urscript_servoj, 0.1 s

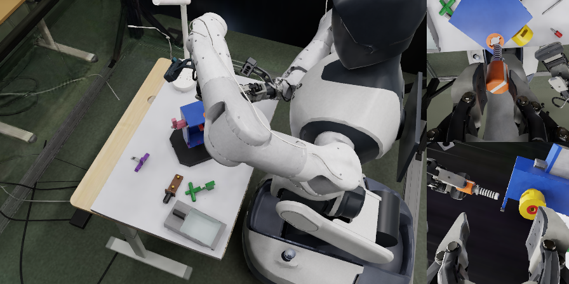R joints -59 -22 7 -139 23 -12 -38, 331 -37 270, 74 65 19, 29 -4 -96, 69. L joints -38 -66 20 -91 -46 56 -79, 384 63 357, 1 -2 -100, -3 -100 2, 25. Camera 110 743 1244, 19 -51 -84, -94 -35 0
servoj([-1.0251, -0.3788, 0.1227, -2.4220, 0.3933, -0.2125, -0.6627]) # right
rq_move(115) # right
servoj([-0.6552, -1.1575, 0.3434, -1.5858, -0.8061, 0.9701, -1.3866]) # left
rq_move(204) # left

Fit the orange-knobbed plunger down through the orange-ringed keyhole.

rq_move(113) # right
servoj([-0.6828, -1.1682, 0.3936, -1.5949, -0.8588, 0.9543, -1.3395]) # left
rq_move(255) # left
